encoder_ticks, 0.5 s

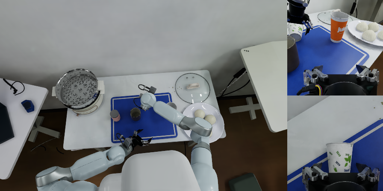R joints -10 71 -42 67 122 -5 64, 625 -78 35, 42 -3 -91, -50 -84 -20, 90. L joints 40 -42 46 -115 -51 15 -19, 340 -49 89, 48 -66 -57, -73 -66 15, 89. Camera 66 -16 1313, 42 -2 -91, -9 -100 -1
1939,2851,1575,2811,3431,1996,2778,90,2509,1565,2571,743,1469,2223,1832,89

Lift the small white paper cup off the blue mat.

1935,2860,1569,2790,3423,1994,2764,45,2509,1565,2571,743,1469,2223,1832,90
